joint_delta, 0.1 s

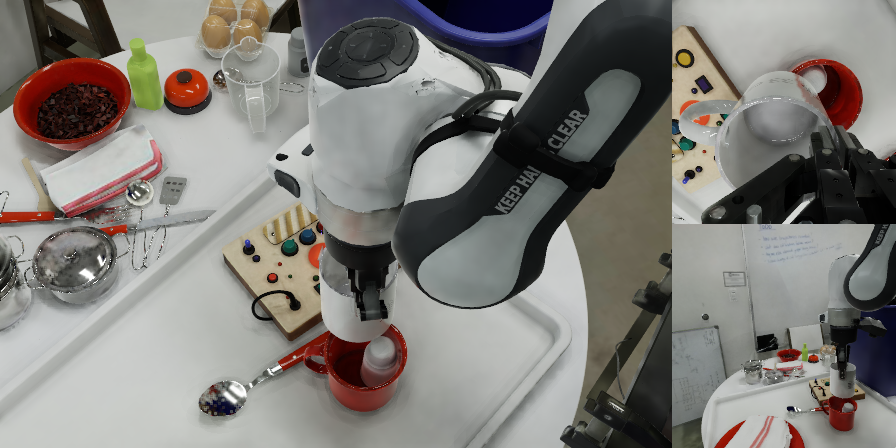R joints 1 20 10 -142 -10 160 -19, 454 103 180, -3 0 -100, -62 78 2, 7. Camera 258 466 914, 30 -48 -82, -85 -53 0

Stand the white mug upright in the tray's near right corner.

R443418529388501544374493
